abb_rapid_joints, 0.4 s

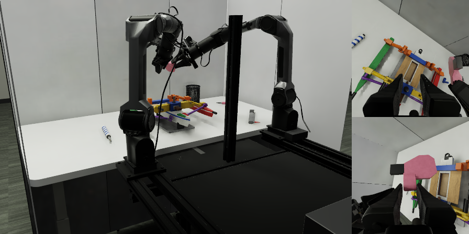R joints 19 97 -73 63 39 -19, 397 -48 276, 44 74 -51, 17 -62 -76, 22. L joints -46 100 -92 30 61 -89, 368 44 266, 59 -4 -81, 42 -84 35, 27. Camera -816 626 453, 84 -46 -29, -49 -87 -1
T_ROB_R: MoveAbsJ [18.8,97.3,-73.4,63.0,38.7,-19.3], vmax, fine, tool0;
T_ROB_R: g_MoveTo 22.0;
T_ROB_L: MoveAbsJ [-46.4,100.4,-91.6,30.3,60.6,-89.3], vmax, fine, tool0;
T_ROB_L: g_MoveTo 27.4;

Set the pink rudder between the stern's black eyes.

T_ROB_R: MoveAbsJ [21.5,93.2,-67.2,65.5,40.0,-10.3], vmax, fine, tool0;
T_ROB_R: g_MoveTo 0.0;
T_ROB_L: MoveAbsJ [-51.5,99.4,-95.5,37.5,58.1,-102.6], vmax, fine, tool0;
T_ROB_L: g_MoveTo 28.2;
